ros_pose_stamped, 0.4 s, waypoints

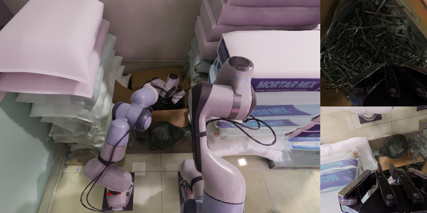R 203 -242 721, 9 -1 -100, 17 99 0, 24. L 636 -108 184, 3 5 -100, -73 68 1, 2. Camera -176 0 1379, 54 -3 -84, -2 -100 2
right_pose: {position: {x: 0.2028, y: -0.2418, z: 0.7205}, orientation: {x: 0.086, y: 0.995, z: -0.003, w: 0.047}}
right_gripper: {position: 0.0238}
left_pose: {position: {x: 0.6359, y: -0.1076, z: 0.1843}, orientation: {x: -0.398, y: 0.917, z: 0.016, w: 0.023}}
left_gripper: {position: 0.0022}

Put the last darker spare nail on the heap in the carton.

right_pose: {position: {x: 0.2028, y: -0.2419, z: 0.7204}, orientation: {x: 0.086, y: 0.995, z: -0.002, w: 0.048}}
right_gripper: {position: 0.0245}
left_pose: {position: {x: 0.6352, y: -0.1079, z: 0.1851}, orientation: {x: -0.398, y: 0.917, z: 0.013, w: 0.022}}
left_gripper: {position: 0.0183}
